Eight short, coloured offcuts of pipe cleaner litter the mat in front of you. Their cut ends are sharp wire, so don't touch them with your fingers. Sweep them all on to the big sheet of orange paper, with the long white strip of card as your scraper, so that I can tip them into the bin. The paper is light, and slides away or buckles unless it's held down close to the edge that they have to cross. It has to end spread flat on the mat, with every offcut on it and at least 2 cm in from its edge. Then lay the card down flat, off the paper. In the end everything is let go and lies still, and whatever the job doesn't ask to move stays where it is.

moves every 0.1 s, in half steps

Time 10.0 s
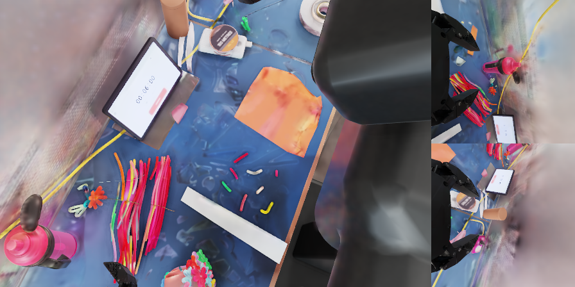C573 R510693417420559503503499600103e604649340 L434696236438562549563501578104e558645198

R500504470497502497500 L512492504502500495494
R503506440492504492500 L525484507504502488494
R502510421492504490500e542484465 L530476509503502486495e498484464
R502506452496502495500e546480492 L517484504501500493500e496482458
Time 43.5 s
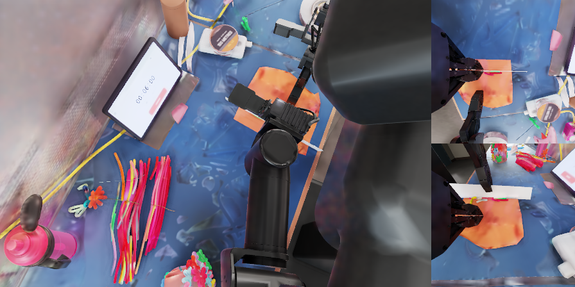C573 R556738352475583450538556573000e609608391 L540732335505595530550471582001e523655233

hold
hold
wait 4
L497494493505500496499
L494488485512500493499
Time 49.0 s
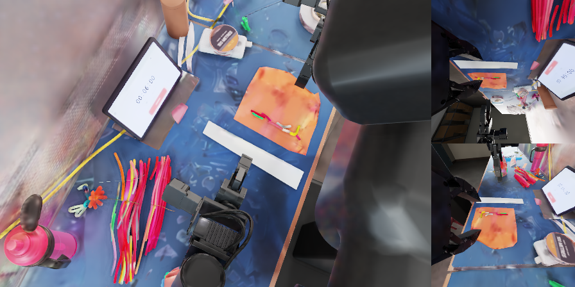C573 R557711355474583450538556574082e595576402 L518715302529565571534424556061e505635180

hold
hold
hold
hold
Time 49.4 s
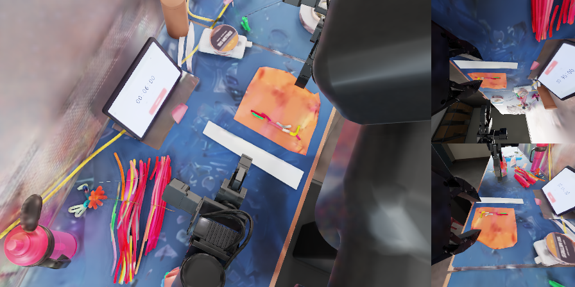C573 R557711355474583450538556574082e595576402 L518715302529565571534424556061e505635180

hold
hold
hold
hold
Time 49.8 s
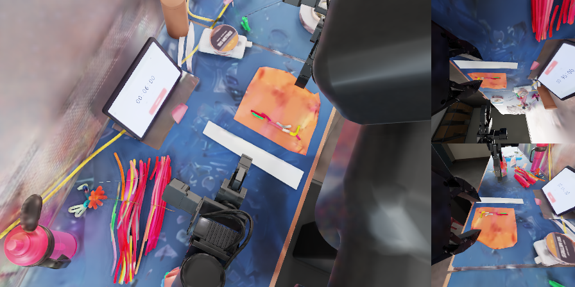C573 R557711355474583450538556574082e595576402 L518715302529565571534424556061e505635180

done
